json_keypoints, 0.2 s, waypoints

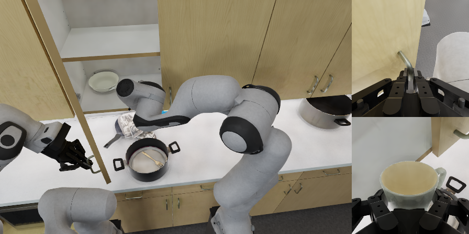R 460 60 380, 53 -14 -83, -60 -76 -25, 72. L 123 272 447, -12 -63 -77, -98 18 0, 8. Camera -373 10 1149, 70 -9 -71, -13 -99 0
{"right": {"points": [396.3, 76.9, 480.1, 487.8, 94.2, 391.7, 432.8, 24.9, 368.5]}, "left": {"points": [137.4, 347.7, 539.3, 109.3, 275.0, 447.0, 136.9, 269.8, 447.0]}}

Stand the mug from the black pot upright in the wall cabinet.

{"right": {"points": [436.1, 88.9, 497.8, 540.4, 84.3, 433.3, 521.6, 36.7, 426.9]}, "left": {"points": [137.2, 347.8, 539.2, 113.1, 274.3, 446.9, 132.9, 270.4, 447.0]}}
